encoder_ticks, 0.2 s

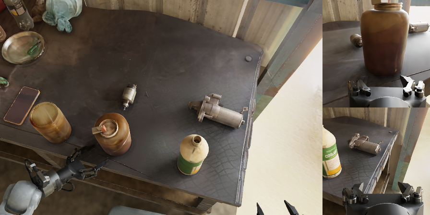R joints 43 -61 -106 139 41 -19 -16, 300 -332 143, 79 21 -58, 27 -96 2, 83. L joints 93 -59 -43 -103 -16 2 37, 388 247 18, 75 -55 -38, -59 -81 0, 78. Camera 118 -34 1008, 45 8 -89, 19 -98 0
2536,1358,839,3626,2513,1830,1868,83,3109,1374,1564,873,1861,2071,2468,78

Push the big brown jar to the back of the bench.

2556,1366,793,3597,2492,1875,1866,64,3088,1372,1580,875,1868,2085,2461,77
